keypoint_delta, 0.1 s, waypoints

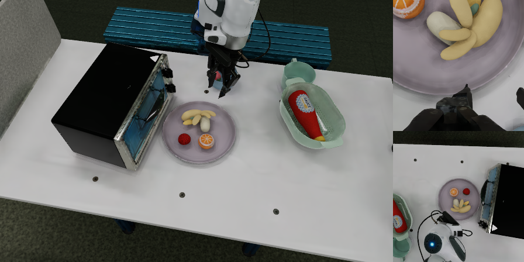R 65 826 715, -19 98 -5, -61 -8 79, 50. Camera 918, 0 84 55, 100 1 0

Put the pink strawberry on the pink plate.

R526508605449496511510493537
